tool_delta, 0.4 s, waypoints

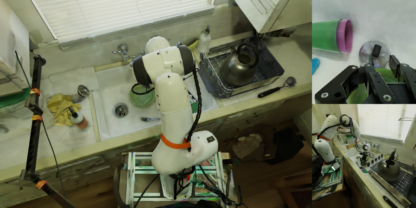R 109 1160 572, 37 76 -53, -80 -3 -60, 34. Camera 1075, 0 89 45, 100 0 0

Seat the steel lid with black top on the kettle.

R498500564502502503501
